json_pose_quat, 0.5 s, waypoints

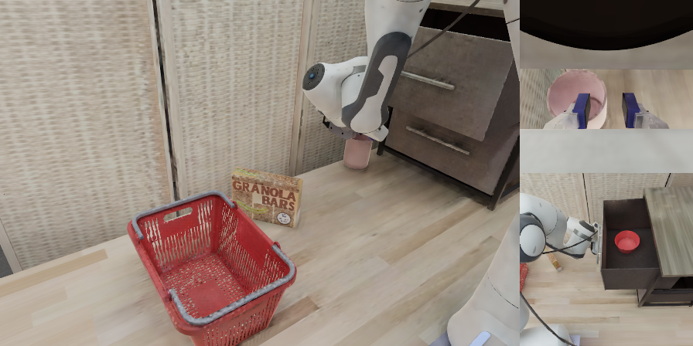R 536 -260 128, -1 -77 -64, -100 0 1, 35. Camera -71 524 544, 71 -48 -51, -55 -83 3
{"arm": {"position": [0.536, -0.260, 0.128], "rotation": [0.301, 0.640, -0.642, 0.296], "gripper": 0.035}}

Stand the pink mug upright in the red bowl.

{"arm": {"position": [0.538, -0.287, 0.088], "rotation": [0.300, 0.639, -0.642, 0.298], "gripper": 0.036}}
